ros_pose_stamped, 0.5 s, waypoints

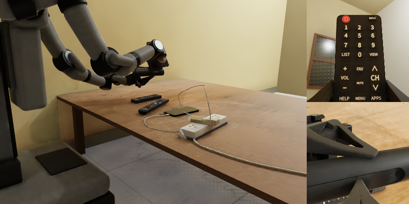R 585 8 171, 27 81 -53, 96 -24 12, 0. L 601 35 153, 74 -58 34, 4 54 84, 45. Camera -258 -1025 341, 62 75 -25, 77 -64 0
right_pose: {position: {x: 0.5854, y: 0.0081, z: 0.1711}, orientation: {x: -0.670, y: -0.561, z: -0.414, w: 0.256}}
right_gripper: {position: 0.0000}
left_pose: {position: {x: 0.6011, y: 0.0352, z: 0.1526}, orientation: {x: 0.446, y: 0.365, z: 0.179, w: 0.798}}
left_gripper: {position: 0.0447}

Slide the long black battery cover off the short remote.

right_pose: {position: {x: 0.5647, y: 0.0165, z: 0.1616}, orientation: {x: -0.666, y: -0.565, z: -0.404, w: 0.272}}
left_pose: {position: {x: 0.6014, y: 0.0323, z: 0.1555}, orientation: {x: 0.447, y: 0.356, z: 0.177, w: 0.801}}
left_gripper: {position: 0.0000}
